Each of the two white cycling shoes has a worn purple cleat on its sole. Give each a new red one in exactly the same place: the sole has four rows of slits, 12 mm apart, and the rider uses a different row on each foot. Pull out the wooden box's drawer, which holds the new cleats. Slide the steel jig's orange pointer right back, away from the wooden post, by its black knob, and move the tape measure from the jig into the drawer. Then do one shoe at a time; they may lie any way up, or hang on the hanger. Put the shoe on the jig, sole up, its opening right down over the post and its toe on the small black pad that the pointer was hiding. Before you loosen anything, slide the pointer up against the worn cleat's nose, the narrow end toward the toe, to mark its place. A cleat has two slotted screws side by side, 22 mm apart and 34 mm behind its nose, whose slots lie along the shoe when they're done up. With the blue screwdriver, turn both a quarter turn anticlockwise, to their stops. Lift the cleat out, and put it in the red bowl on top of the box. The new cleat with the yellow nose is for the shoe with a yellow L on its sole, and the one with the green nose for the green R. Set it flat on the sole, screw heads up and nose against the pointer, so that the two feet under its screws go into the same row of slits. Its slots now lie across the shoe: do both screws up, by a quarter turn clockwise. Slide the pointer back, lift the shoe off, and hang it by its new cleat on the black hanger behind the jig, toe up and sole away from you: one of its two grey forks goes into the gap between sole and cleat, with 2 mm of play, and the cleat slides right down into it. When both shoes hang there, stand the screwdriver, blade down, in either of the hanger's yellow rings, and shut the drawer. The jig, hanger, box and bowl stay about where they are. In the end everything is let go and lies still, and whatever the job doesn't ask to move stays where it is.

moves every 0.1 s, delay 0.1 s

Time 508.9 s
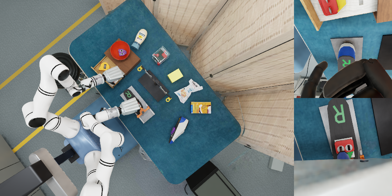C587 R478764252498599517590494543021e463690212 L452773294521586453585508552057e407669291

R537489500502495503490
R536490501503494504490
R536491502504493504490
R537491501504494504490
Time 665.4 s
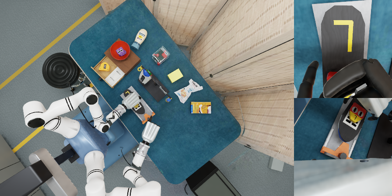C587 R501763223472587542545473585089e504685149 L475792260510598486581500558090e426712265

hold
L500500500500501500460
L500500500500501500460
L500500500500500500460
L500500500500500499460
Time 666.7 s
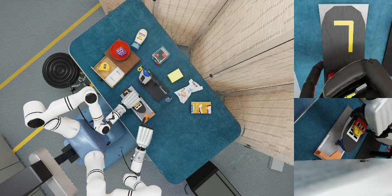C587 R492750221477583551522453585089e504687143 L475783261511598486578501563068e427707266

R483473496511488490500 L501466501
R483474498511488490500 L501461500e504471505
R483474501511488490500 L500469502493500500490e496470518
R483475502511488489500 L497480504487500502490
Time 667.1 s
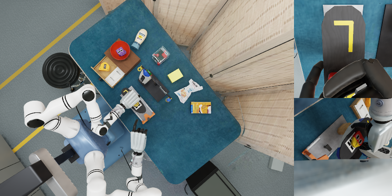C587 R485739220478577560499438579089e504686141 L475770262511598484578502563068e427698270

R482474506512488489500 L495488507483500503490
R482474509512488490500 L496491505481501502490
R482475513512487491500 L496492506480500502490
R481476515512487490500 L496492506480500503490
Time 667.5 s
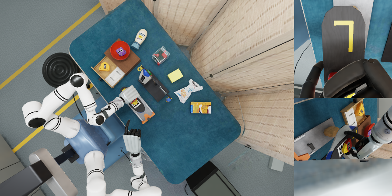C587 R478729223478570568477429566089e504685144 L473765264506592462578520560068e418690285

R481477518512487490500 L497491505480500502490
R480477519512487490500 L497490504480500502490
R481477520512487490500 L496488504480500502490
R481477520512487490500 L496486503480499502490
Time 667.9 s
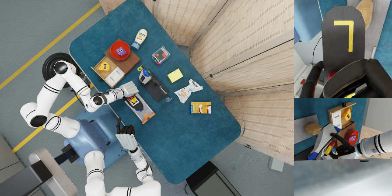C587 R470719230475562575455424547089e504684152 L471762266500579438577539550068e404686297

R481477521512487490500 L496484501480498503490
R480477521512487491500 L496482499479498503490
R488486512507492495500 L495480497479498502490
R496496504503498498500 L494478496479498503490
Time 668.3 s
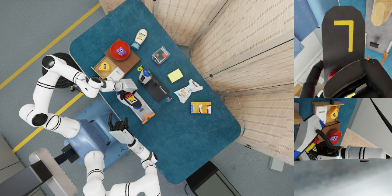C587 R464710238470554579439426527089e504682160 L468756266496559419574556537068e393685302

L493475494479498503490
L493473493480498503490
L491472491480498504490
L491470490480499504490
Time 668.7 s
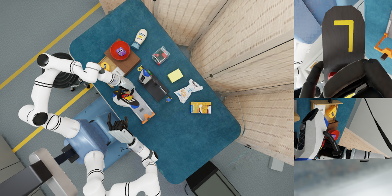C587 R463710238470553579437426525089e504682161 L464747264494535406570568521068e388686304

L490469488480499505490
L490468487479499505490
L494480492487499502490
L495482493489499502490
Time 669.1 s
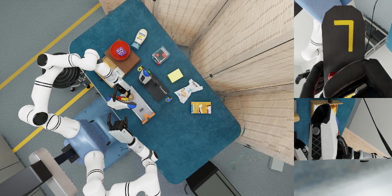C587 R463710238470553579438426525089e504682161 L460735261493509401565576503068e387688304

L493480492488500503490
L493479491488500503490
L497487494493500501490
L497489495494500501490
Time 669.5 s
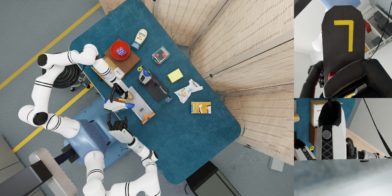C587 R463710238470553579438426525089e504682161 L458729258494495400562578492068e387689304

L497489495493500501490
L496489495493500501490
L497490496494500501490
L498491496495500501490
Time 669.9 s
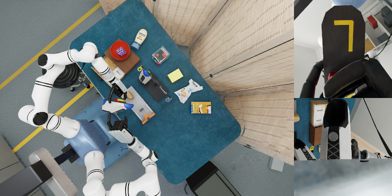C587 R463710238470553579438426525089e504682161 L456725257494487401561578486068e387689304

L498492496495500501490
L498491496495500501490
L498491496495500500490
L499494497497500500490
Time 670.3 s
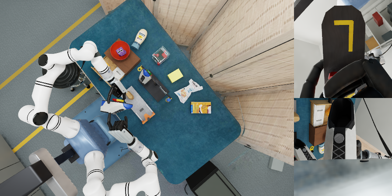C587 R463710238470553579438426525089e504682161 L455722256495482402560578482068e387690304

L500497498
L500498499
L500498499
hold
L500499499
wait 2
R498505507500499501500
R496510515500499502500
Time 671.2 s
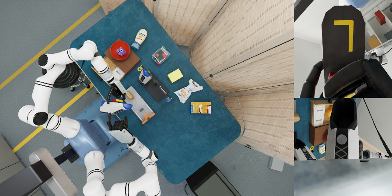C587 R463710239469553579438426525089e504683162 L455722255494480402559578481068e387690304

R497508512
R496507510
R496507512
R495508512
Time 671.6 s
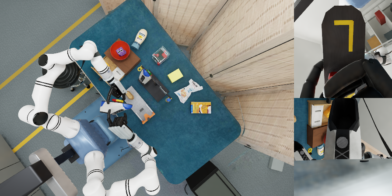C587 R462713243468552579439425525089e503687165 L455722255495480402559578481068e387690304

R497505507
R498504506
R498504507
R497505507
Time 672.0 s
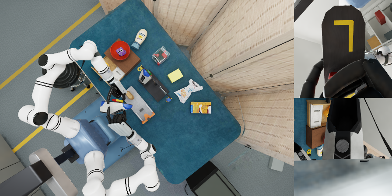C587 R460715246468552579439425525089e503689168 L455722255495480402559578481068e387690304

R497504507
R498504507
R498504506
R498502503
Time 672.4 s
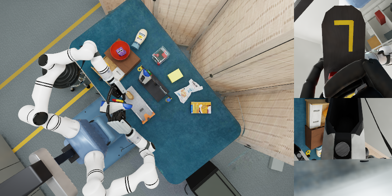C587 R460717249468552579439425525089e502691169 L455722255495480402559578481068e387690304

R499501502
hold
hold
R500500501500500501460
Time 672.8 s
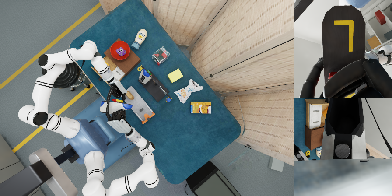C587 R459717249468552579439425525089e502692170 L455722255495480402559578481068e387690304

R500500501500500501460
R500500500500500500460
R500499500500500500460
R500499500500500500460
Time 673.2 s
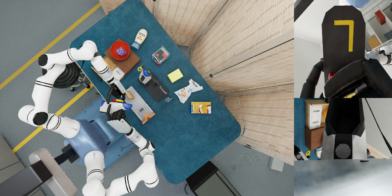C587 R459718250468552579439425525071e502692170 L455722256495480402559578480068e387690304

R500499500500500500460
hold
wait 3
L501500500500500500533
L501500500500500500533
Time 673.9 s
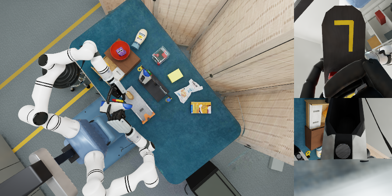C587 R459718250468552579439425525071e502692170 L455721255495480402559578480068e387690304

L500500501500500500521
L499501503500500500506
L500504518
L500507531
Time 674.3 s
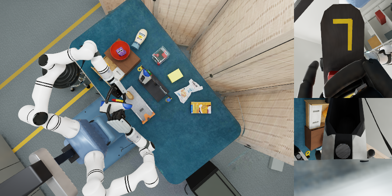C587 R459718250468552579439425525071e502692170 L455721257494480402560577480089e388690304

L501507529
R513508504498504495490 L496508525506501501500
R525516507495507489490 L492509525511502500500
R524515507496507490490 L493506520509501500500
